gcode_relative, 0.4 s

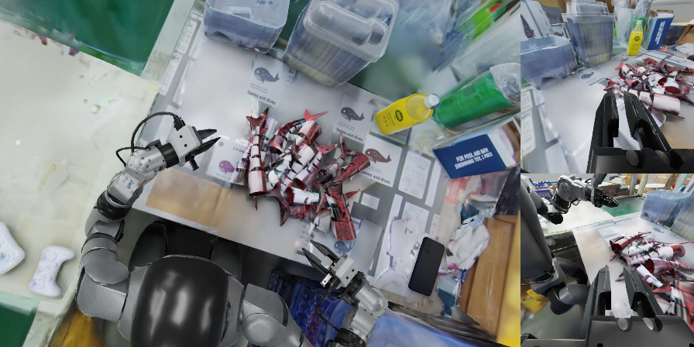R 116 -266 147, 54 77 -35, 81 -58 -1, 20. L 335 -4 145, 59 -77 -24, -79 -61 1, 13. Camera 149 27 875, 16 -20 -97, 15 -96 22

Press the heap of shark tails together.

T1 G91 G1 X-4.0 Y-5.1 Z3.3 A0.0 B0.1 C-1.0 S19.9
T2 G91 G1 X-2.5 Y5.6 Z2.8 A-0.1 B0.0 C0.2 S11.9
